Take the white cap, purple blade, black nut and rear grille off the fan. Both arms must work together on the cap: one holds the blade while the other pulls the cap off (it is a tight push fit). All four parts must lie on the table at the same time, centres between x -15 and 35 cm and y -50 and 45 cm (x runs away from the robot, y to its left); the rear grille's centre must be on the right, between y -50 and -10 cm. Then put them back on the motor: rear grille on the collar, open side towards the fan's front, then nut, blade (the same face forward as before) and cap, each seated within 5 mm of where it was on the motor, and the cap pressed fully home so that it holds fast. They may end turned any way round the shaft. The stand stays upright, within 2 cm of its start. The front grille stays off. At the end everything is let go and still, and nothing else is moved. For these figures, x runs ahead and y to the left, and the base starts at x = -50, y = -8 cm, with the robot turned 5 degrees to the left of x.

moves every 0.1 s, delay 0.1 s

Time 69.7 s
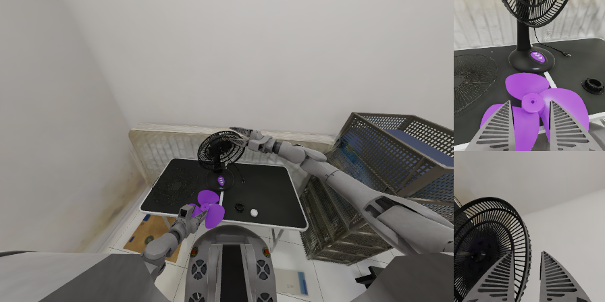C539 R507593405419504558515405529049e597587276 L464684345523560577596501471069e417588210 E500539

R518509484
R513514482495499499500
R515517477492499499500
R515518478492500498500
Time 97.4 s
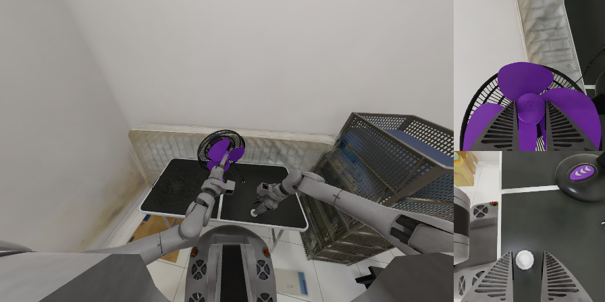C539 R543690349457590510521499598056e606587264 L501627390528507596482598498052e414590267 E500539

L501501502
L500501501
L499501500
hold
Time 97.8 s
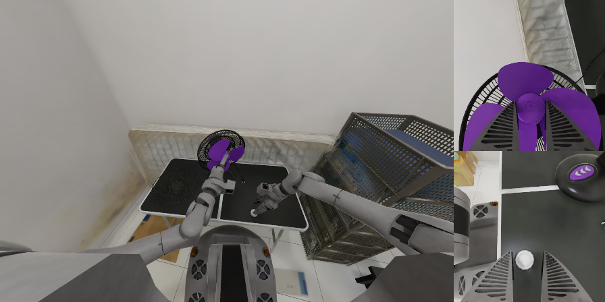C539 R543690349457590510521499598056e606587264 L501627390528507596482598498052e414590267 E500539

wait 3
L499501500
L499501501
L498500504
L497500506
L495500509500501501500
L494500511
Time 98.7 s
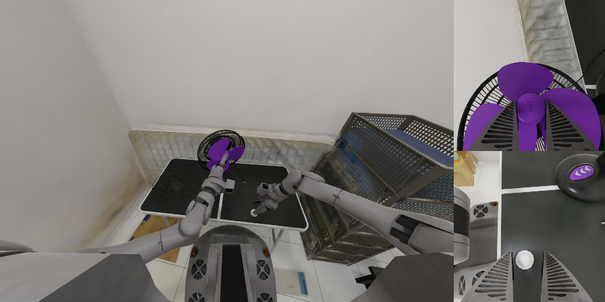C539 R543690349457590510521499598056e606587264 L500627392528507596482598498052e414589267 E500539

L494499511
L495499510
L496499509
L497500506
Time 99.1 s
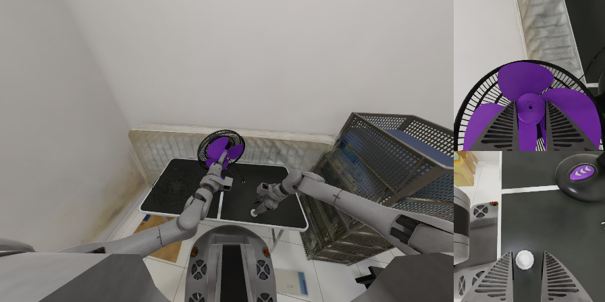C539 R543690349457590510521499598056e606587264 L498626395529507595481598498052e413588269 E500539

L498500505
L497500505
L497499506
L497500505
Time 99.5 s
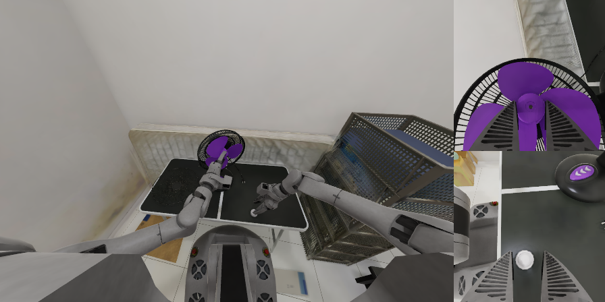C539 R543690349457590510521499598056e606587264 L498626397529507595481598498052e413587270 E500539

L497500504
L498500504
L498500503501500500519
L498500502501500500519
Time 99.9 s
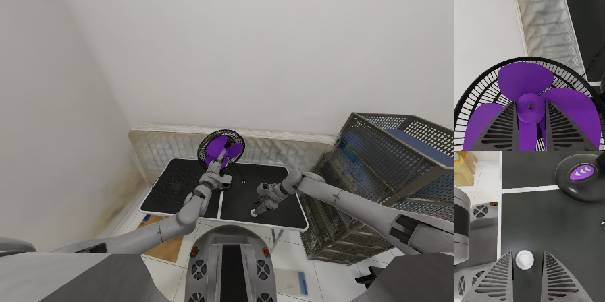C539 R543690349457590510521499598056e606587264 L497626398529507595481598498055e413587271 E500539

L499501501500500500513
L500502501
L499502501
hold
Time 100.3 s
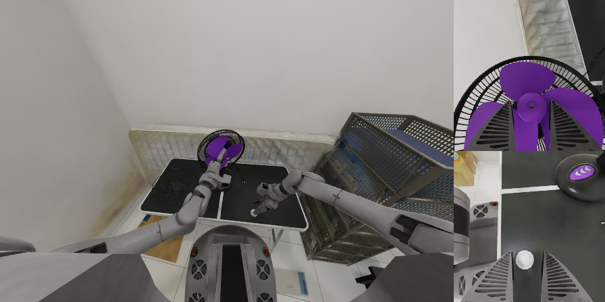C539 R543690349457590510521499598056e606587264 L497626399529507595481598499069e413587271 E500539

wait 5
R500504499 L502500496
R500507498 L503500493
R500514496499500500500 L504498485499499497500
R500519495 L504497479498499494500
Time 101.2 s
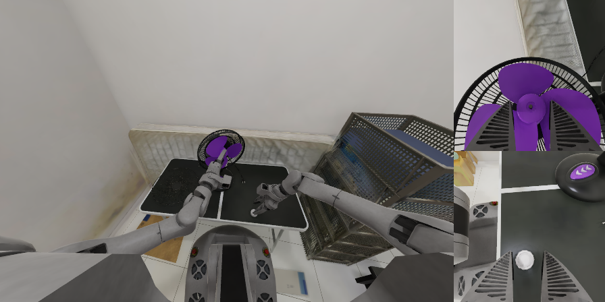C539 R543692348457590510521500598056e605587264 L498626397529507595482598499069e413587270 E500539

R499521496 L502494474497498489500
R499520498 L498490473496498486500
R499516498 L496488473495498483500
R499511500 L495487475495498481500
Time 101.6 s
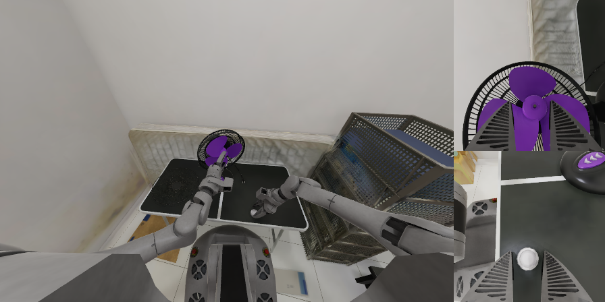C539 R543700347457590509521501598056e602589264 L498623389528506596498600494069e411589263 E500539

R500505501500500499492 L496487476494498480500
R500501501500500499492 L496486477494499480500
R500500500500501500484 L495485480495499481500
R500500500500500500484 L495486482495499481500
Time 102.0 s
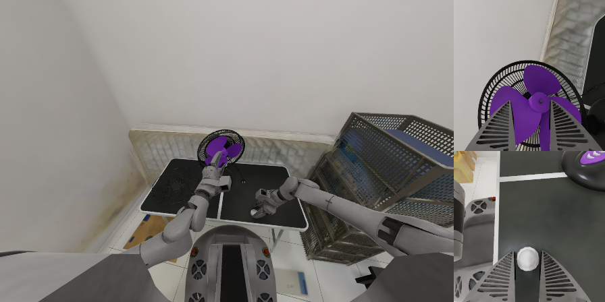C539 R543701347457590509521500598045e601590264 L495616381527506596526596487069e407588253 E500539

R500501500500500500484 L495486484494499480500
R500501500500500500484 L494485486494499480500
R500500500500500500492 L494484488495498480500
R500500499500500500492 L493485489495498480500
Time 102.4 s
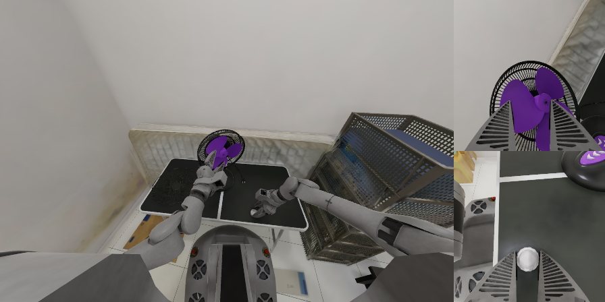C539 R543701347457590509521500598041e601590264 L491610377526506596552583481069e403586245 E500539

R500500500500500500492 L493485492495499480500
R500500500 L493484493495499480500
R501501500 L492484495495498480525
L491485497495498480525
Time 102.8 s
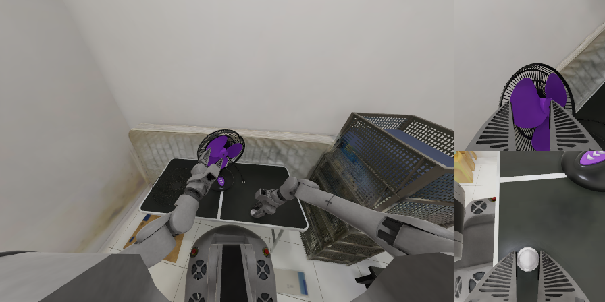C539 R543701347457590509521500598041e601590264 L487604375525506597573564477074e402585237 E500539

L491485499496498480540
L492485500496499480529
L492486502495499480516
L491486503495498480500e512506483
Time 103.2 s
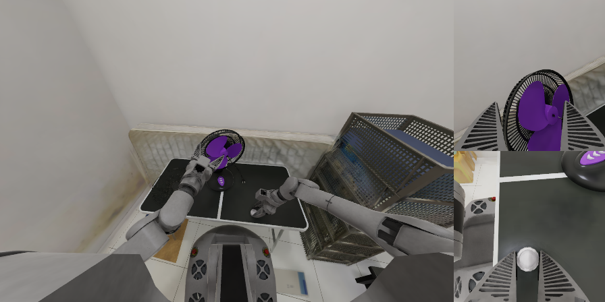C539 R543701347457590509521500598041e601590264 L482598376524505597589539476118e403585231 E500539

L491486505496498480500e514508484
L491486506496498480500
L490486507496498480500
L491486508496499480500
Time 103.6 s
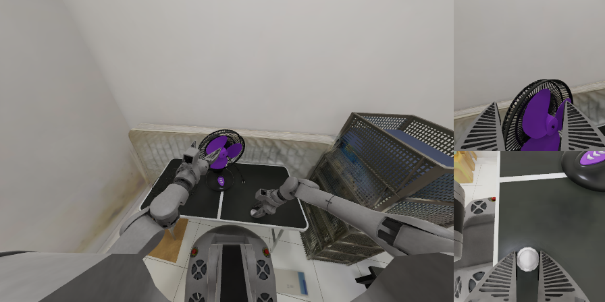C539 R543701347457590509521500598041e601590264 L478593379522505597597512477119e408588226 E500539

L491487510496499480500
L490487511496498480500
L489488515494499481500
L489489518493501482500
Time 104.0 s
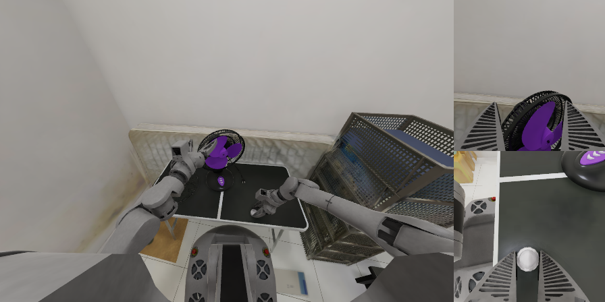C539 R543701347457590509521500598041e601590264 L473588383522505597596482480119e413591225 E500539

L488488523491503484500
L487489527489504485500
L488493531487504487500
L489496534487505488500e509508553
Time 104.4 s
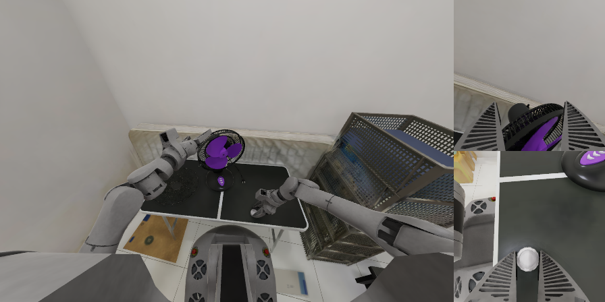C539 R543701347457590509521500598041e601590264 L467585392527514595588457481119e416594234 E500539

L491499535486505488500
L494503536486504488500
L497508536486504488500
L499513535485503488500
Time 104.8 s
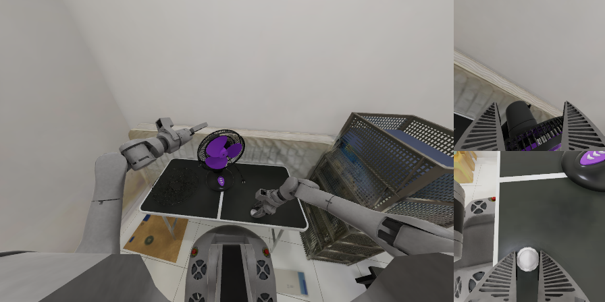C539 R543701347457590509521500598041e601590264 L463587406536527589577438487119e419595254 E500539

L500509522491502493500
L504511519492502494500e493488527
L507522521488502493500e491484529
L500521521490501494500
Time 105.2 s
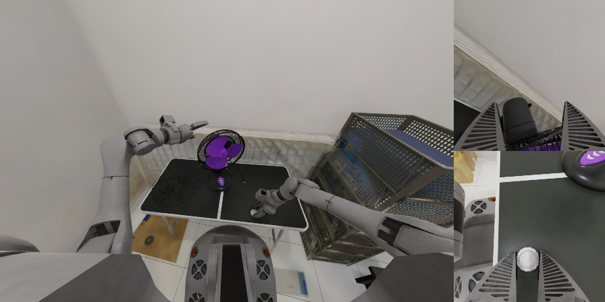C539 R543701347457590509521500598041e601590264 L464593415544536583568427495119e419592269 E500539

L503520518491500494500
L510526516490501494500
L512527515490501494500
L508515509494501496500
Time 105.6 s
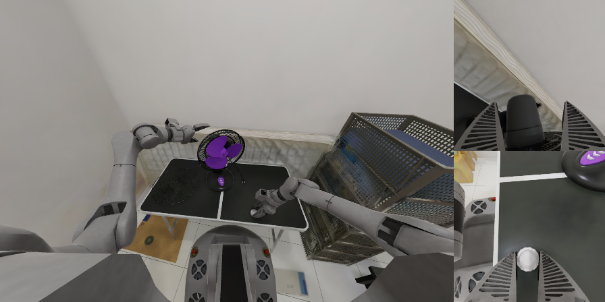C539 R543701347457590509521500598041e601590264 L466603422547543577561421506119e418587278 E500539

L508513506495501497500e495491510
L509516505495501498500e494490510
L502516507495500498500
L503511505496500498500
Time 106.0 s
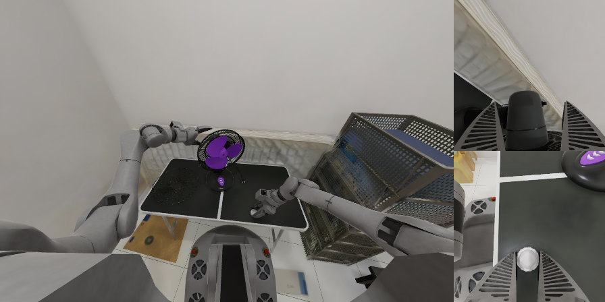C539 R543701347457590509521500598041e601590264 L469609425550547573558419512119e418584283 E500539

L504509504497500498500
L504508503
L504506502498500499500
L503506501
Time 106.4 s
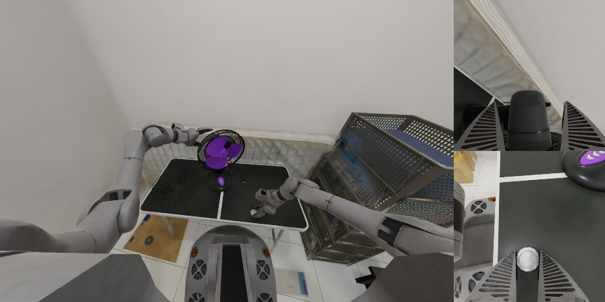C539 R543701347457590509521500598041e601590264 L470613427551548571556418515119e418582285 E500539

L503506501498500500500
L503506502
L503506502499501499500e496495504
L502505501e496496503
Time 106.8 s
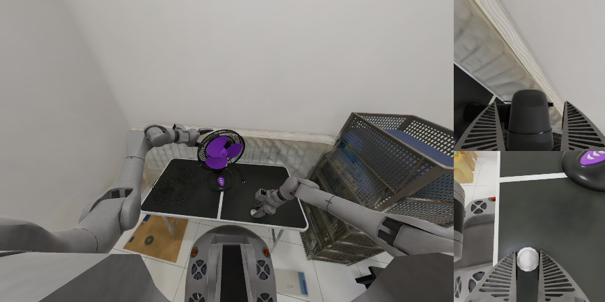C539 R543701347457590509521500598041e601590264 L471615427552549570555418517119e418582287 E500539

L498503501
hold
hold
hold
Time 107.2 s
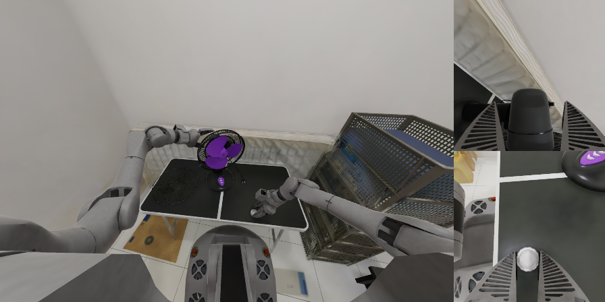C539 R543701347457590509521500598041e601590264 L472615427552549570554418517119e418581287 E500539

R500496500 L501502502499500501500
R500493500 L502503503
R498485502502499501490 L505506507
R497478504504498502490 L508508510
R493474507508495504490 L511509514
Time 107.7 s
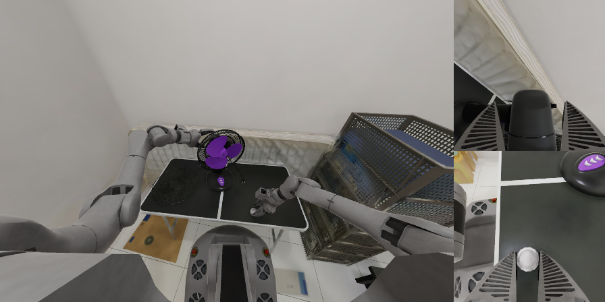C539 R542698348456589510520499598041e603589263 L473617429552550569555418517119e418579289 E500539

R490472510511493505490 L512511517
R486471511513491505490 L513511518
R485472512515490506490 L513510518
R485473514517490506490 L512508515
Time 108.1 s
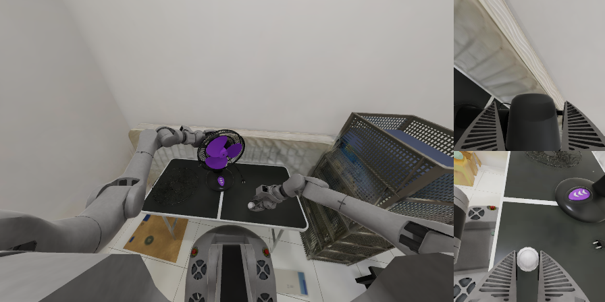C539 R537687352449584519511484598041e608586260 L477622435552550569555418517119e420576294 E500539

R485473513517490505490 L510507513
R484472513517490504490 L507504510
R484472514517491504490 L504502507
R484472514518491504490 L502501503500499500492
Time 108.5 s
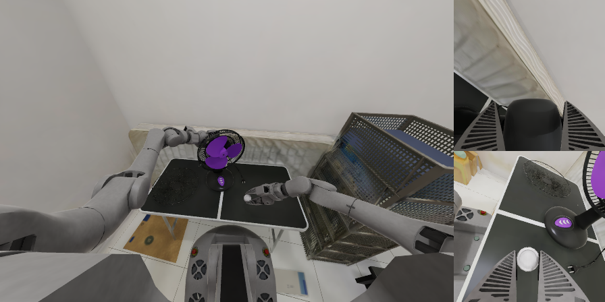C539 R531676358440574531499461592041e611585256 L481625440552550569555418517119e422573299 E500539

R484472513518492504490 L502501501500499500492
R485472513518492503490 L502500500500500500484
R485472513518493502490 L501500500500500500484
R485471514519494502490 L501500499500500500484
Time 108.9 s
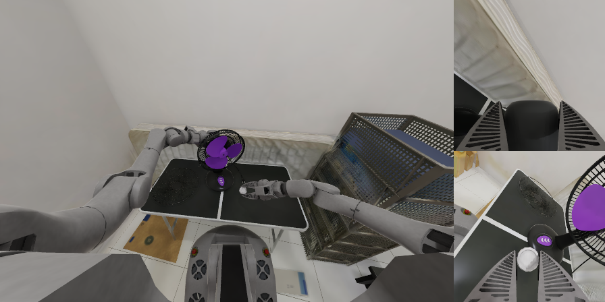C539 R524665364433562541492439579041e612584255 L481625440551550570555418518101e423573299 E500539

R484471514519494502490 L501501499500500500484
R483472513519494502490 L501501499500500500492
R483471514519495502490 L501501500500500500492
R483472514519496501490 L501501500500500500492
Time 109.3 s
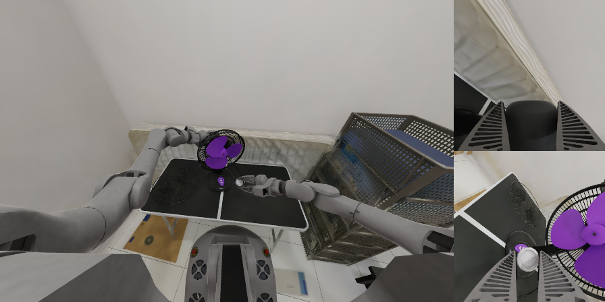C539 R518654370428548551488420558041e612584254 L481625440551550570555418518097e423573299 E500539

R482472514519496501490
R481472513519497501490
R482472513519497501490 L500501500
R482472515519498500490 L500501499
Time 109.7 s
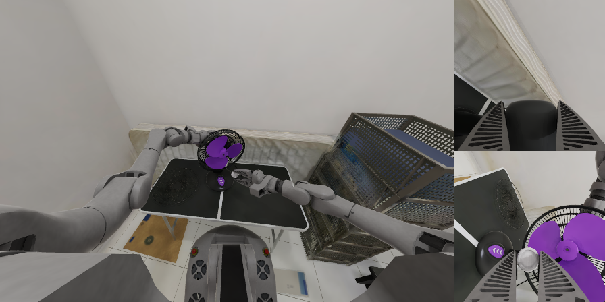C539 R512643376425532558486407533041e609587254 L481625441551550570555418518097e423573299 E500539

R483472516519499500490
R483473518518500500490
R485477516516501500490
R489482513511501500490
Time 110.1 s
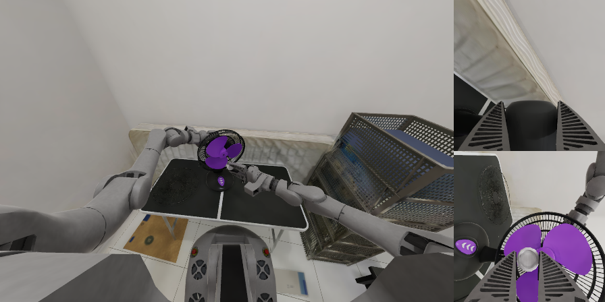C539 R505633382424517563485402508041e605590256 L481625440551549570555418518097e423573299 E500539

R491487512508500500490
R492490513506500500490
R493491512505501500490
R494492510504501500490
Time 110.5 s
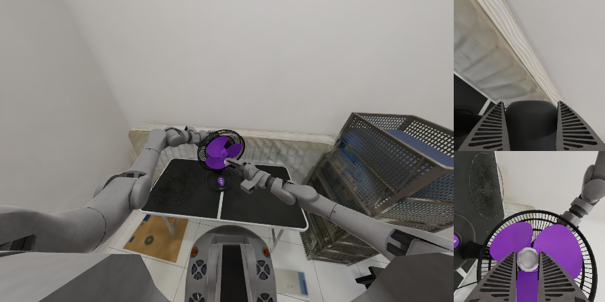C539 R502629386425511565484401498041e601591258 L481625440551549570555418518097e423573299 E500539

R496494507
R497496506502500500490
R498497506
R497497506
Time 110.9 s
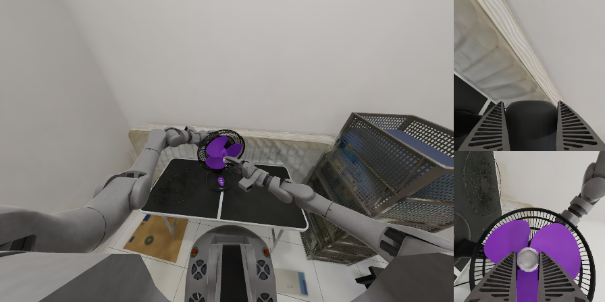C539 R500627388425509566484401495041e600592259 L481625440551549570555418518097e423573299 E500539

R497497506
R496498506
R497498504
R497499502
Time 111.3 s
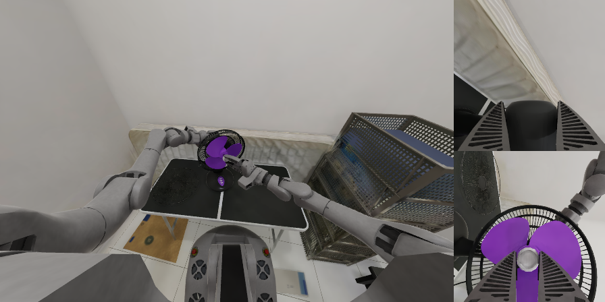C539 R500627391425508566484401495041e598593261 L481625440551549570555418518097e423573299 E500539

R498500501
R498500501
hold
R498499500
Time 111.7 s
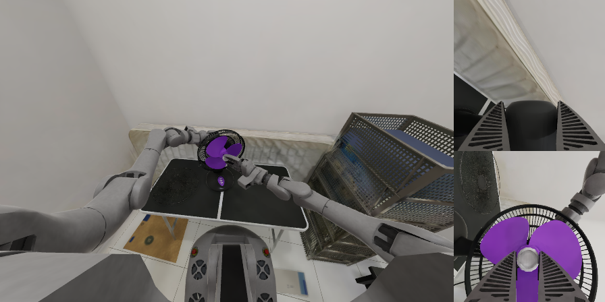C539 R500627391425508566484401494041e598593261 L481625440551549570555418518097e423573299 E500539

R498499499
R498499499
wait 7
R499501500
R499501501
R499500502
R498501503
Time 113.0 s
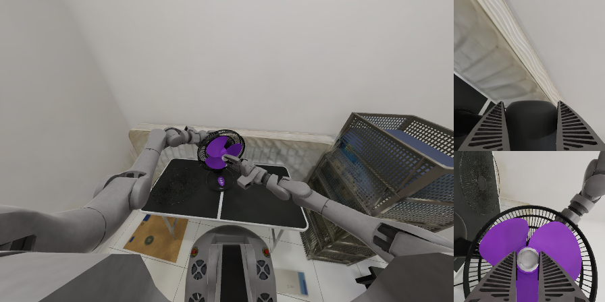C539 R499626391425508566484401494041e598593262 L481625440551549570555418518097e423573299 E500539

R498501504
R498501506
R499501505
R498501504
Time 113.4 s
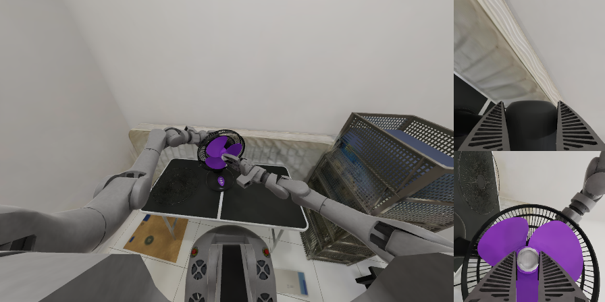C539 R498626393425508566484401494041e597593263 L481625440551549570555418518097e423573299 E500539

R498501504
R498501504
R499501503
hold
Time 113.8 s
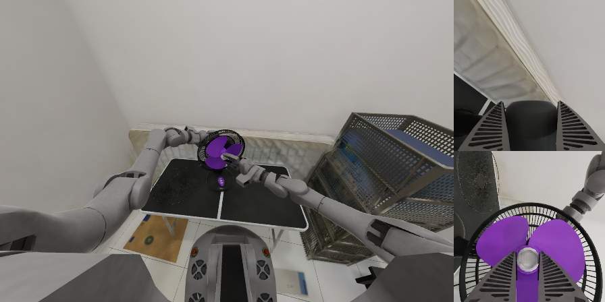C539 R497626394425508566484401494041e596593264 L481625440551549570555418518097e423573299 E500539

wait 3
R500501500
R499501501
R499500502
R499500503
R498500505
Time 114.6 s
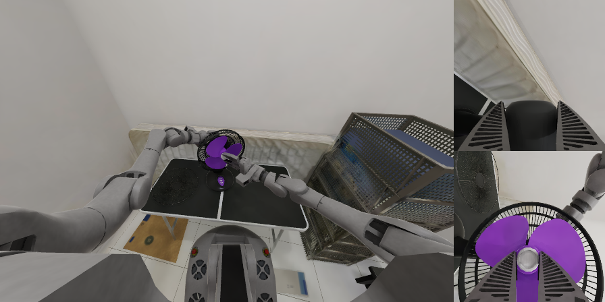C539 R497626395425508566484401494041e595593265 L481625440551549570555418518097e423573299 E500539

R498501506
R499500505
R499500504 L502500499
R499500504 L502500500
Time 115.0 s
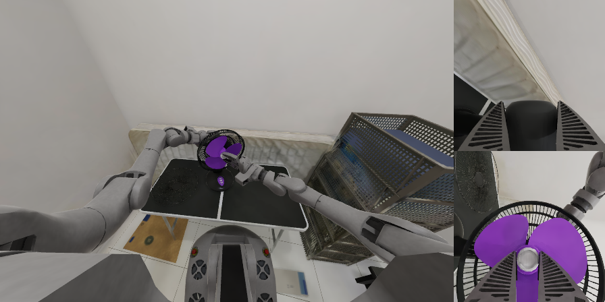C539 R496626396425508566484401494041e594593266 L480625441551549571555418518097e423573299 E500539

R499500504 L503500499
R499500504 L504500499
R500500503 L504500498
R501500503 L505500498
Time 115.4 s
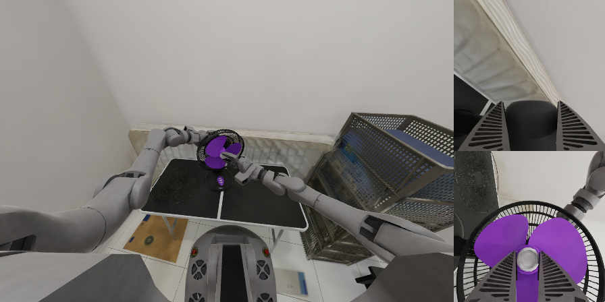C539 R496626397425508565484401494041e593593267 L480625441550550571555418518096e423573299 E500539

R501500502 L505500498
R501500502 L505500498
R501500502 L505500498
R501500503 L505500498
R501500503 L505500498
R501500502 L506500497
R501500502 L506500497
R501500502 L506500497
R501500502 L506500498
R501500502 L506500498
R501500502 L506500497
R501501502 L506500497500502500525
R501501502 L506500498500502500525
R501500502 L504499499500501500518
